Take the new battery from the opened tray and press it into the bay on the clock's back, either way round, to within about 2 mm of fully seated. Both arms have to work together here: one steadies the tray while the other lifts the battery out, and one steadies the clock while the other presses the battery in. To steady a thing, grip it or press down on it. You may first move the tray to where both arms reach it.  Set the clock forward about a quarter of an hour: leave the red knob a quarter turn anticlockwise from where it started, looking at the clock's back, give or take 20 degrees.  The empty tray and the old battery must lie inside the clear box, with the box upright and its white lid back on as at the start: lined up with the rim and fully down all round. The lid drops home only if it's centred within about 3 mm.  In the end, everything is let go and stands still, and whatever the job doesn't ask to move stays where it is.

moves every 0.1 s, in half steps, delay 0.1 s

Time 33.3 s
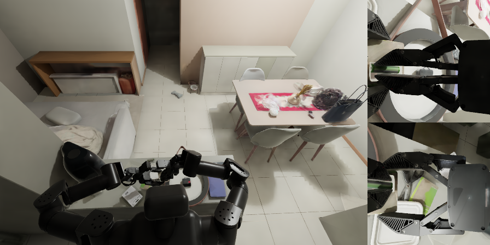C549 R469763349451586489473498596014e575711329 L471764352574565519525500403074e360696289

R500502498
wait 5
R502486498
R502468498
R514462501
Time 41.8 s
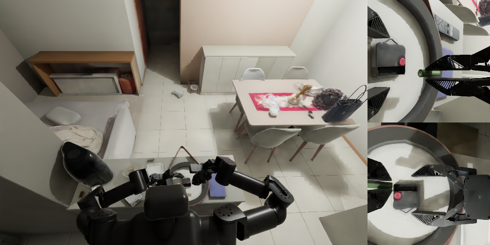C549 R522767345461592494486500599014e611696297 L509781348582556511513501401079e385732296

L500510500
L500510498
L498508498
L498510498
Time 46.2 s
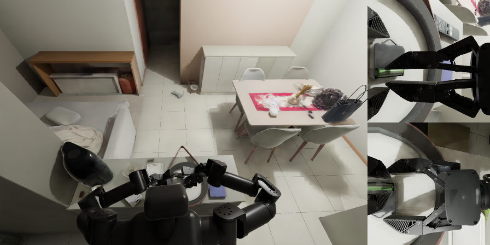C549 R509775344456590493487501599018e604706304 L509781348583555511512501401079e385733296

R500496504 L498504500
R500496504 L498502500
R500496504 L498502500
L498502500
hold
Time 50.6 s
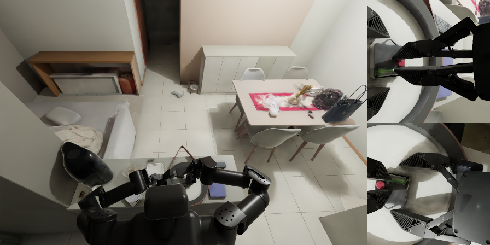C549 R513777349479598494469499595016e598703315 L509781348583555511512501401079e385732296

R500502498500500500484
R500502500500500500484
R500502500500500500488
R500502498500500500488
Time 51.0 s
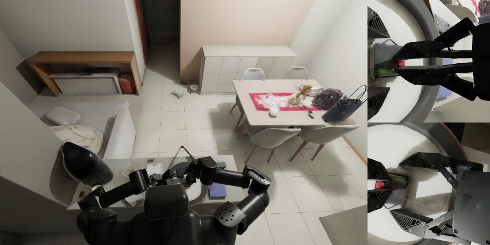C549 R513777349479598494469499595014e598703315 L509781348583555511512501401079e385732296

R500502498500500500487
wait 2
R500502498500492500490
R500502498500484500490
R500502498498472498490
R502502496500464498490
R502500498500462500490
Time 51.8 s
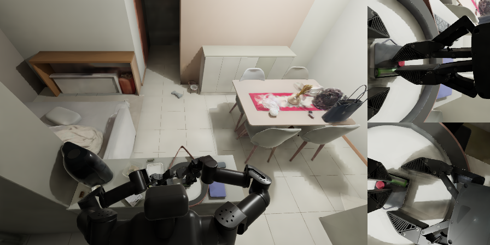C549 R513777348481598491452499588014e598701315 L509781348583555511512501401079e385732296

R502500496500462500490
R502500496500460500490
R502502498500460500490
R502502498498462500490
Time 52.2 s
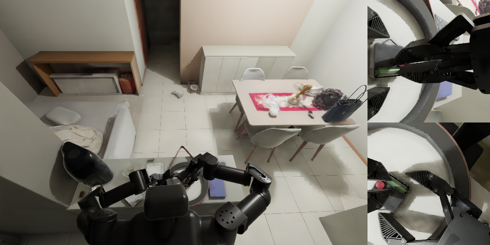C549 R514777348484598486429498570014e598699316 L509781348583555511512501401079e385732296

R502500498498462500490
R502500498500462498490
R502500498500462498490
R502500498500460500490e485508515
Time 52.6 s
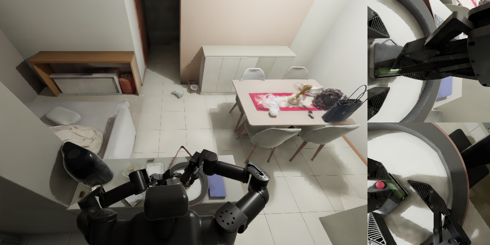C549 R514777347489598482412499548014e595699319 L509781348583555511512501401079e385732296

R504502500500460500490e483508514
R504502500498462500490
R504500500500462500490
R504500500500462500490
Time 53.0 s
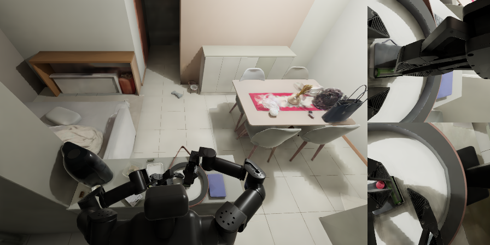C549 R514777347494598480403499524014e592700322 L509781348583555511512501401079e385732296

R504500500500462498490
R504500500500462498490
R504502500500462498490
R504502502500462500490
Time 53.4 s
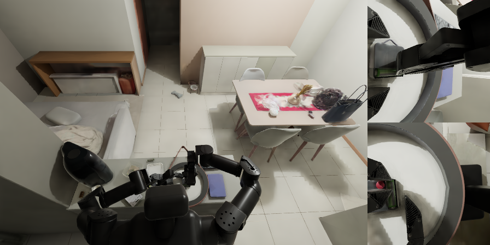C549 R515777347500598480400499493014e587699327 L509781348582556511512501401079e385732296

R504500502500462500490e469482527
R504500502500470498490e474478524
R504500502500478498490
R502500502500488498490
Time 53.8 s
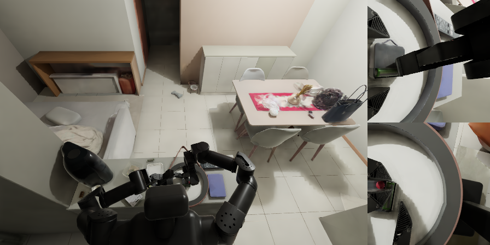C549 R515777347505598480404499471014e582697331 L509781348582556511512501401079e385732296

hold
hold
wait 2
R502500502500500500514 L494476499
R502500502500500500506 L488454499
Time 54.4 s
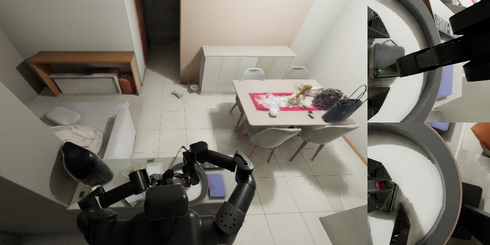C549 R515777347506598480405499469014e581697331 L508781347582557510512500401079e384731296

R502482502 L479432512502500502500
R502460500 L470422521502500504500
R512452503498510502500e520456496 L448440543503500512500
R524454506498520502500e531454489 L430464560502500522500
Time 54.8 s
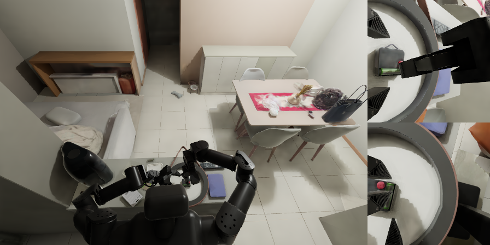C549 R516771346505597478404498472019e584694330 L500772350578562508512498401079e381726299

R549458513494538499500 L414476576499498528500
R561462510490550501500 L409476586499496530500e498456542
R573466513488556501500 L403480587501496530500e502456542
R571464511488556503500 L409480584501496530500
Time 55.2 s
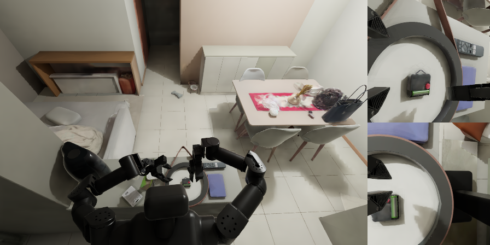C549 R527764348496596471400497504019e594688323 L480771364562578507515497401079e379716307

R569462511488558503500 L408488581499498532500
R569462511488558503500 L408488581499498532500
R565464510488552503500 L406490579499498532500
R561466510490548501500 L406492579499498532500
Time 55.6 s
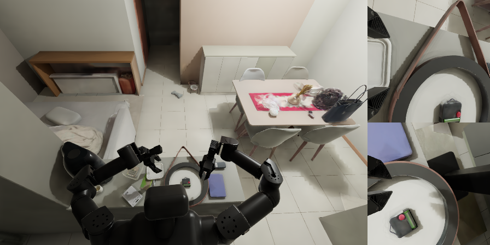C549 R540757349481592466410498543019e605685311 L459771378541591505518497402079e380706315

R545474510494536501500 L410494576499498532500
R531480507496526502500 L415496572499500530500
R516488504498512500500 L436498556500500524500
R506494503 L454498544500500518500e522486522
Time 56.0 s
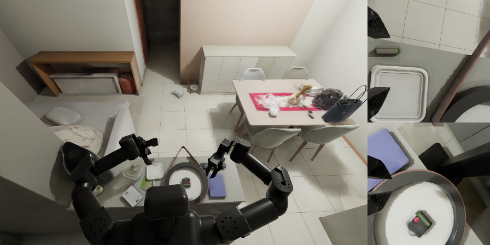C549 R547754351474591466420500560019e609684305 L440772391520598503521499402079e384698321

R500496502 L484496523499502508500
R498496502 L503496508
R498496502 L512496503
R498496502 L512496503
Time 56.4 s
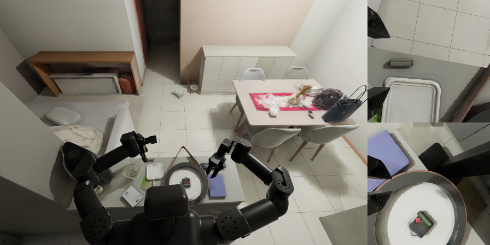C549 R547754351474591466420500560019e609683304 L437772393516599503522499402079e386696323

L510496503
L510496503
L508496501
L504498500
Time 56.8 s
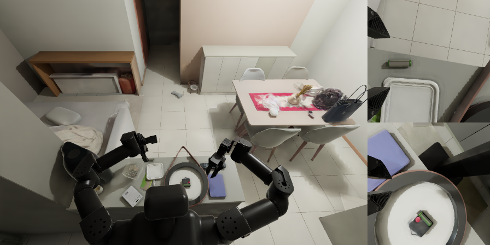C549 R547753351474591467420500560019e609683304 L438772394517599503521499402079e386696323

hold
hold
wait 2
L508514501500500500460
L516528502500500500460
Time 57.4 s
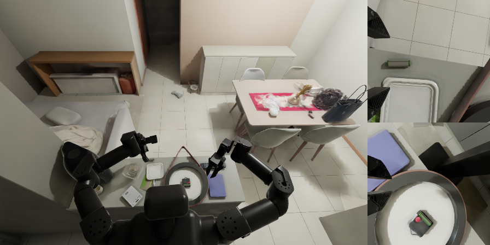C549 R547753351474591467420499560019e609683304 L438772394517599503520500402073e387697323

L520540502500500500460
L520544502500500500472
L514540499500500500485
L508534499500498500493
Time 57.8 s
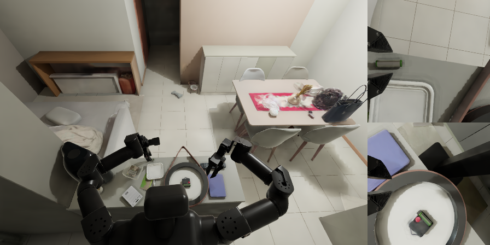C549 R547753351474591467420499560019e609683304 L442780394517599503520500402029e389700324

L502530500
L500528500
L498518500
L498506500
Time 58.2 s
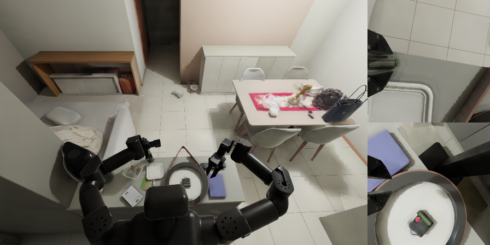C549 R547753351474591467420499560019e609683304 L442785394517599503521500402027e390703324

hold
hold
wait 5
L500500502500500500473
L500500502500500500473
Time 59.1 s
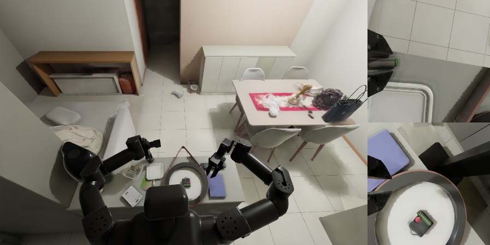C549 R547753351474591467420499560019e609683304 L442785394517599503521500402020e390703324

L500500500500500500481
L502500500500502500488
L502500500500502500488
L500500500498500500488
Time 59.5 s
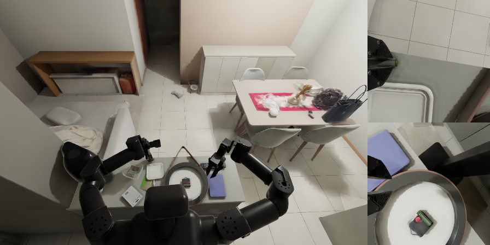C549 R547753351474591467420499560019e609683304 L442785394517599504521500402014e390703324

hold
hold
L500478498
L500456498
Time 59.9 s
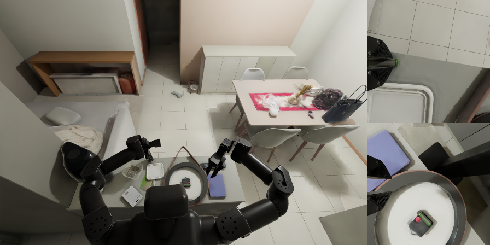C549 R547753351474591467420499560019e609683304 L442784394517599503521499402014e390702324

L490436495502504500490
L481428488502508500490
L457436468502520500490
L439446450502530500490
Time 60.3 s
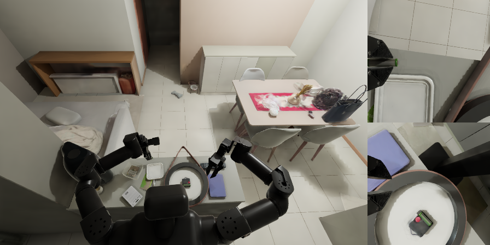C549 R547753351474591467420499560019e609683304 L440771390518598502512499401014e383696320

L414466433500534500490
L409478427500538500490
L407492425500536502490
L413498427500532502490
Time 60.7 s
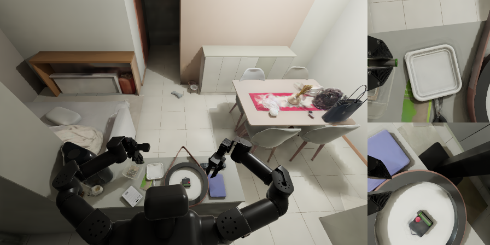C549 R547753351474591467420499560019e609683304 L425766376517598497484500401014e369691307

L431502443500524502490e458500432
L446504457500518502490e473504447
L474506475498510500490
L487504491
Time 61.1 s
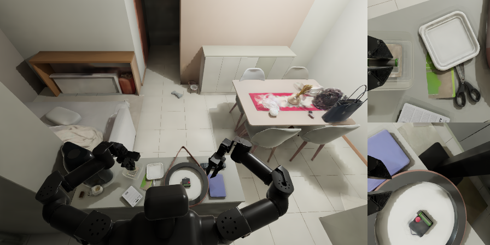C549 R547753351474591467420499560019e609683304 L414767367516599494469499405014e363690297

hold
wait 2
L492520503
L485542507500502500490
L488558503
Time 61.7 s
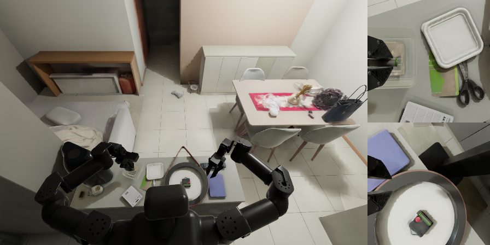C549 R547753351474591467420499560019e609683304 L413770368516599495469500405014e362691296

L494562497
L499552494
L501540494
L502522498
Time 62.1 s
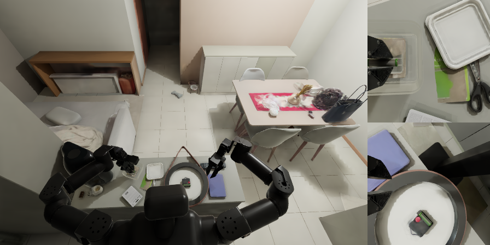C549 R547753351474591467420499560019e609683304 L412780368516599495469500405014e363694297

L502508498
hold
hold
L500502500500502500514
L500502500500502500506
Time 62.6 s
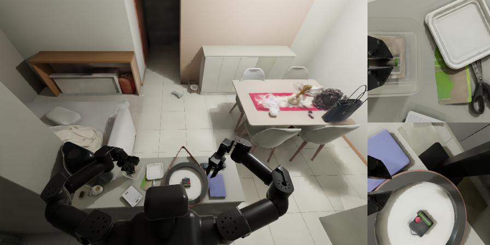C549 R547753351474591467420499560019e609683304 L412780368516599494469500405014e364694297

hold
hold
hold
hold
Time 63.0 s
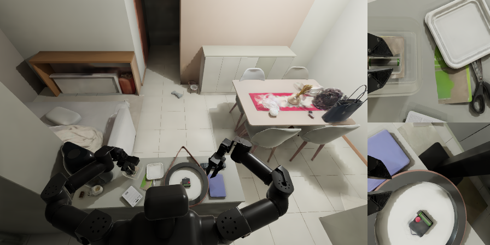C549 R547753351474591467420499560019e609683304 L412781368516599494468499405019e363694297

L500474500
L500450500
L502432504502496498500
L503428506502494496500
L514452505503482490500
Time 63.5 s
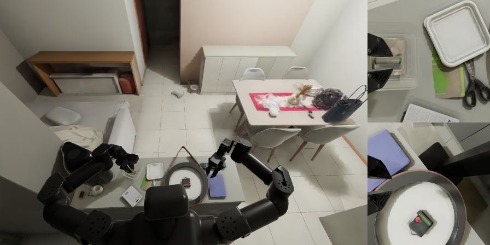C549 R547753351474591467420499560019e609683304 L413770367517598493470499405019e362692296

L524476506503468486500
L532494501502456482500
L538498500504452478500
L536498498504452478500
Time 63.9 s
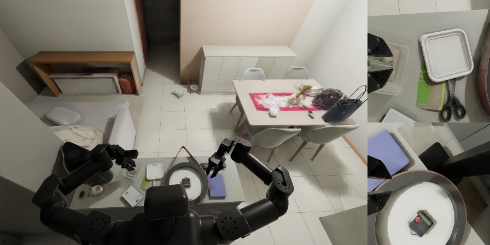C549 R547753351474591467420499560019e609683304 L419767369530595504500504400019e361691293

L536498498502450478500e492516475
L536498498502450478500e494518477
L539504494500452476500
L537504496500450478500
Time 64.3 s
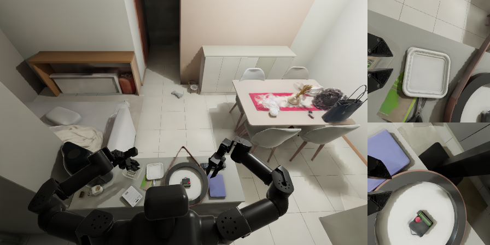C549 R547753351474591467420499560019e609683304 L427767370542589519537503407019e360693288

L534502499502450478500
L538502498500450484500
L538508498495448489500
L550506499494454497500
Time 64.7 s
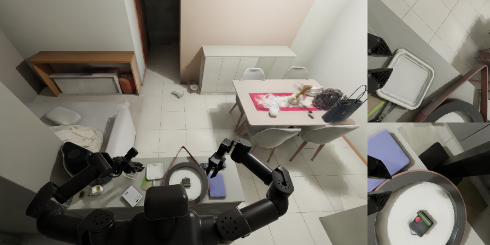C549 R547753351474591467420499560019e609683304 L435767371541584536570497429019e360696287

L536506498494474501500
L542504502494474501500e527544535
L526500505496476504500e522538526
L549506497492470501500
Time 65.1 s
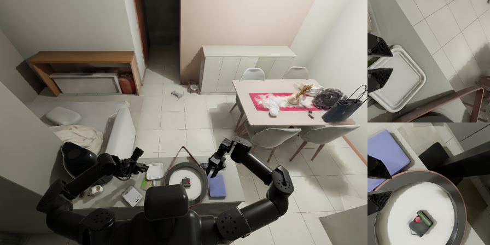C549 R547753351474591467420499560019e609683304 L442768371531586540583496445019e365703294

L552508503489452505500
L568514499483450504500
L571516495481454506500
L567514496471460505500
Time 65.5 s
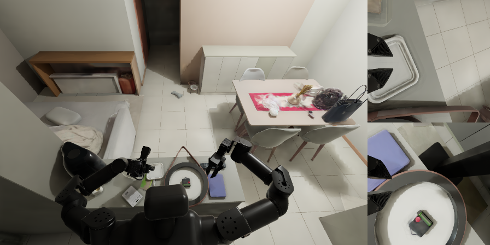C549 R547753351474591467420499560019e609683304 L450770372510591540598498480019e375712304

L569512495462466502500
L560510506462468502500
L558508508461472504500e560430590
L535500513471478507500
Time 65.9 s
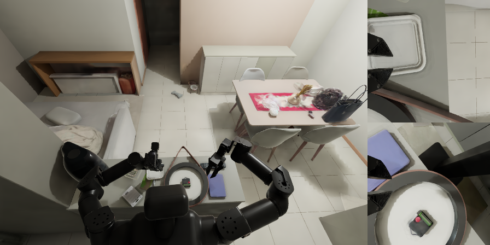C549 R547753351474591467420499560019e609683304 L463775369503599511600497505019e388713317

L524492518481484506500
L513496509490492501500
L505498507
hold
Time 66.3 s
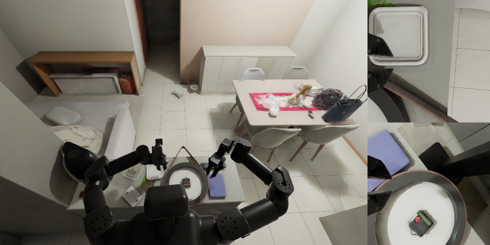C549 R547753351474591467420499560019e609683304 L466774371500600503599500512019e394706325

hold
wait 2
L499516506498500500500
L499534514494500499500
L497540512
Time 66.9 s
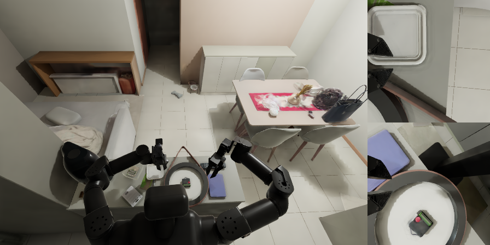C549 R547753351474591467420499560019e609683304 L466777372500600501599499512019e395706326

L499538506e509480513
L500532500e505474513
L493524505
L498512504
